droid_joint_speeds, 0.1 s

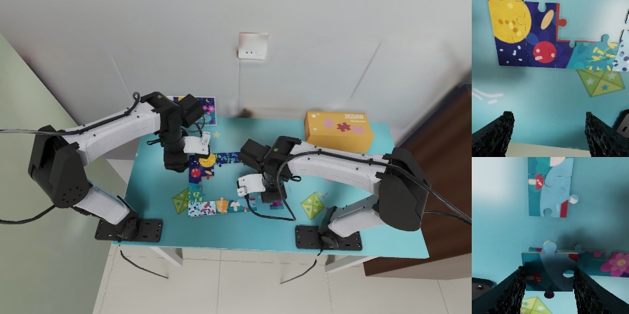R joints 60 80 53 -63 1 -41, 110 -120 71, 1 0 -100, 98 18 1, 44. L joints -38 85 67 -72 0 43, 194 159 112, 0 1 -100, -99 -15 0, 66. Camera -195 -25 826, 50 1 -87, 4 -100 1

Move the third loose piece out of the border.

[0.04, 0.10, -0.09, 0.16, -0.01, 0.07, 0.67, 0.00, -0.01, -0.01, 0.00, 0.00, 0.00, 0.30]
